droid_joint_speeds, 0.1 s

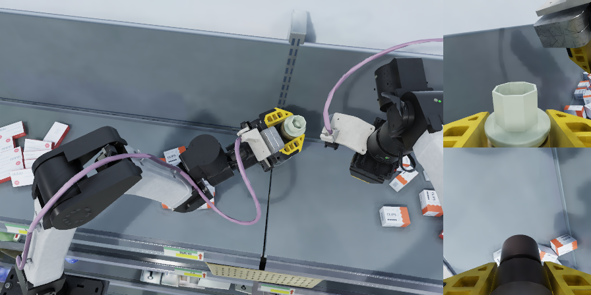R joints 10 82 80 -73 2 -63, 289 -265 196, 26 1 -97, 92 -29 25, 35. L joints -51 121 57 78 6 19, 333 -127 208, 53 -81 26, -74 -58 -33, 41. Camera -75 -48 801, 50 7 -86, 14 -99 0

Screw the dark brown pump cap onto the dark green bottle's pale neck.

[0.05, -0.02, 0.20, -0.08, -0.14, -0.66, 1.00, 0.00, 0.00, 0.00, 0.00, 0.00, 0.00, 1.00]
